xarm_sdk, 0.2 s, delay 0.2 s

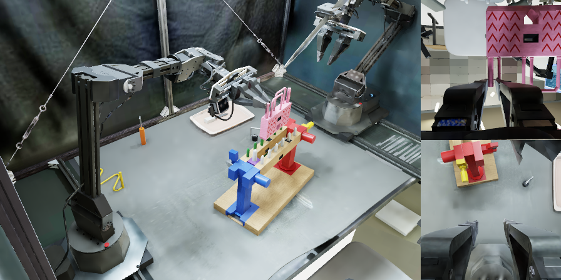R -2 -293 308, -1 46 -89, 100 0 -1, 28. L -79 37 317, -94 -20 -26, 21 -98 -1, 7. Camera -573 586 755, 63 -49 -60, -62 -79 0
right.set_servo_cartesian([-2.2, -292.9, 308.1, -179.4, -27.5, 90.0])
right.set_gripper_position(378)
left.set_servo_cartesian([-79.4, 36.7, 317.5, -177.3, 74.8, 14.6])
left.set_gripper_position(99)

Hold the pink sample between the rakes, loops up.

right.set_servo_cartesian([-1.0, -286.9, 303.2, -179.7, -25.9, 90.1])
right.set_gripper_position(374)
left.set_servo_cartesian([-82.7, 43.0, 299.1, -180.1, 74.9, 11.5])
left.set_gripper_position(0)
